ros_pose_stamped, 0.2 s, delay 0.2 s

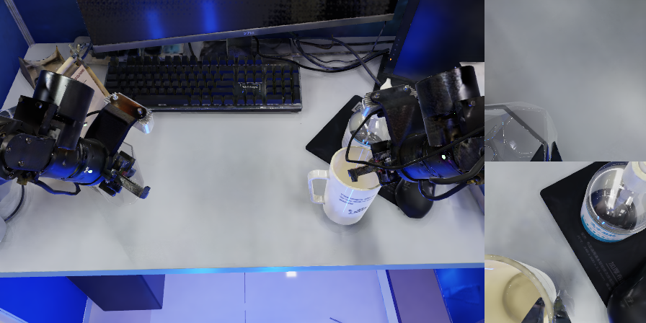R 294 -236 136, 52 17 -84, 25 -97 -4, 8. L 309 152 124, 42 -29 -86, -61 -79 -3, 4. Camera -41 -6 627, 58 -3 -81, -6 -100 0
right_pose: {position: {x: 0.2938, y: -0.2358, z: 0.1355}, orientation: {x: -0.952, y: -0.112, z: -0.279, w: 0.056}}
right_gripper: {position: 0.0079}
left_pose: {position: {x: 0.3087, y: 0.1522, z: 0.1239}, orientation: {x: 0.910, y: -0.317, z: 0.258, w: 0.072}}
left_gripper: {position: 0.0038}

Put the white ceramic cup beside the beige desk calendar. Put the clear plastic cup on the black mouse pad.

right_pose: {position: {x: 0.2977, y: -0.2333, z: 0.1431}, orientation: {x: -0.948, y: -0.110, z: -0.292, w: 0.063}}
right_gripper: {position: 0.0000}
left_pose: {position: {x: 0.3092, y: 0.1522, z: 0.1270}, orientation: {x: 0.909, y: -0.316, z: 0.262, w: 0.072}}
left_gripper: {position: 0.0000}
